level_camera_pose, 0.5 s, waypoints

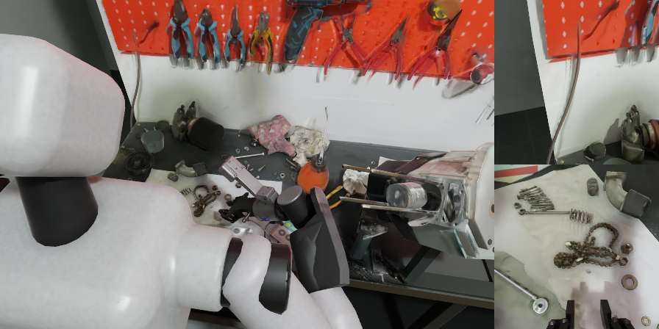R -56 709 514, -61 65 45, 59 0 81, 25. L -457 556 725, 40 27 88, 91 2 -42, 70. Camera 769, 0 72 69, 100 0 0
R486677378439565545559500581025 L386639431540527588591502458070

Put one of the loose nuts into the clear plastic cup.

R522681416472567569592500538018
